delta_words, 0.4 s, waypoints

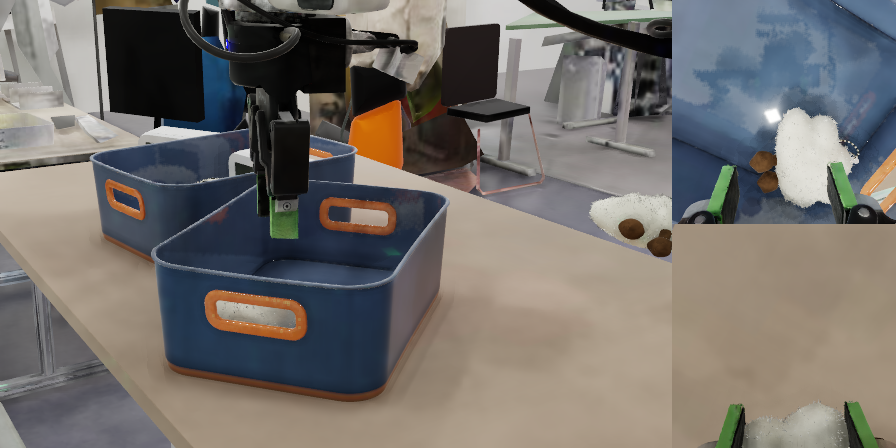R 320 230 731, 1 100 0, -40 0 -92, 59. L -48 217 703, 0 100 0, 24 0 -97, 55. Camera 327, 0 30 95, 100 -1 0

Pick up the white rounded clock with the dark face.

R left 66 up 43 away 32 ccw 15 close 40 L left 30 up 27 away 81 cw 8 open 1
